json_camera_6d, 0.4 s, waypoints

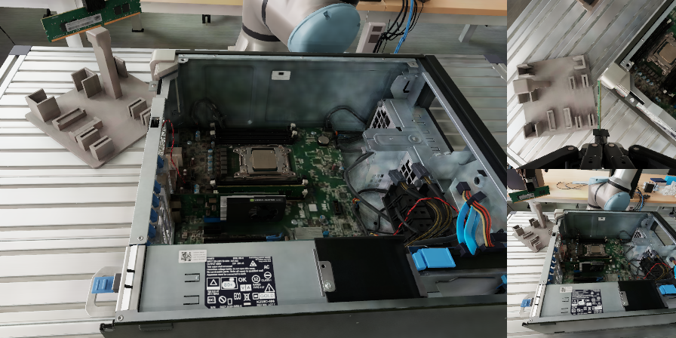R -204 -215 464, -7 66 75, 70 57 -43, 1. Camera 486, 7 -66 -75
{"arm": {"position": [-0.204, -0.215, 0.464], "rotation": [0.712, -0.494, 0.498, 0.698, 0.571, -0.432], "gripper": 0.001}}

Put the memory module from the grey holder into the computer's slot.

{"arm": {"position": [-0.075, -0.151, 0.418], "rotation": [0.936, -0.218, 0.277, 0.346, 0.723, -0.598], "gripper": 0.000}}
